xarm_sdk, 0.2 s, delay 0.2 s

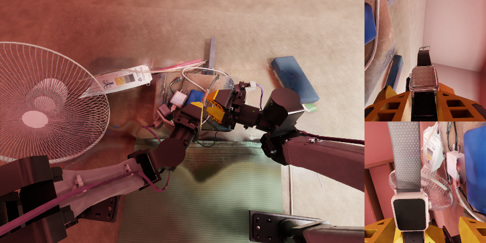R 336 -53 95, 31 93 -21, -21 -14 -97, 56. L 314 -17 110, 91 -39 -15, 21 10 97, 19. Camera 153 1 544, 26 5 -96, 11 -99 -3
right.set_servo_cartesian([336.3, -53.1, 94.9, -102.1, 8.9, -20.1])
right.set_gripper_position(509)
left.set_servo_cartesian([314.3, -17.5, 109.6, 98.8, 9.9, 68.1])
left.set_gripper_position(177)

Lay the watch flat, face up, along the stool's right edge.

right.set_servo_cartesian([344.8, -48.7, 105.1, -100.9, 7.9, -20.5])
right.set_gripper_position(516)
left.set_servo_cartesian([313.6, -18.5, 108.7, 99.0, 10.0, 66.9])
left.set_gripper_position(71)
